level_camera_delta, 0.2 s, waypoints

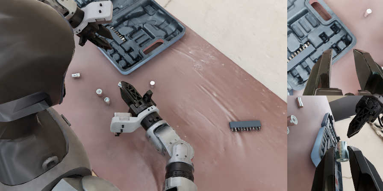R -49 620 339, -58 2 81, 23 -95 19, 15. L -92 600 464, 62 78 -3, -3 -2 -100, 28. Camera 710, 0 89 45, 100 0 0

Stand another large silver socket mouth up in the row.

R473503510507474465485 L502497503500499499501
